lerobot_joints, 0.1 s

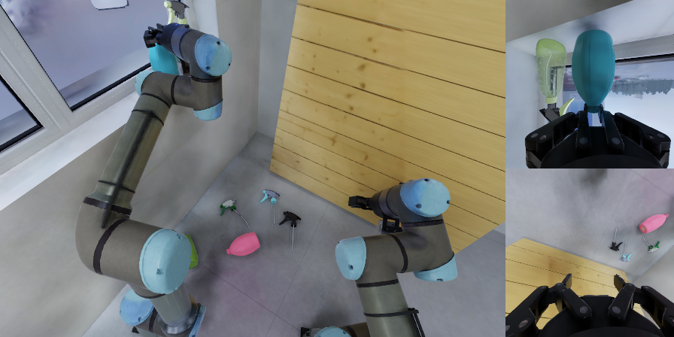R joints -71 -54 -112 -78 81 18, 374 -359 420, 46 1 -89, 0 100 1, 88. L joints -94 -97 -63 -32 145 -9, 597 348 798, 61 78 -12, -79 62 1, 24. Camera -95 -70 1099, 62 11 -77, 19 -98 1
{"right_j1.pos": -70.9, "right_j2.pos": -54.0, "right_j3.pos": -112.3, "right_j4.pos": -77.7, "right_j5.pos": 81.3, "right_j6.pos": 17.8, "right_grip.pos": 100, "left_j1.pos": -94.1, "left_j2.pos": -97.3, "left_j3.pos": -62.9, "left_j4.pos": -31.9, "left_j5.pos": 145.1, "left_j6.pos": -8.5, "left_grip.pos": 27}

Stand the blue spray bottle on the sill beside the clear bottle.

{"right_j1.pos": -70.9, "right_j2.pos": -54.0, "right_j3.pos": -112.3, "right_j4.pos": -77.7, "right_j5.pos": 81.3, "right_j6.pos": 17.8, "right_grip.pos": 100, "left_j1.pos": -92.6, "left_j2.pos": -97.4, "left_j3.pos": -66.1, "left_j4.pos": -24.9, "left_j5.pos": 144.4, "left_j6.pos": -5.5, "left_grip.pos": 0}
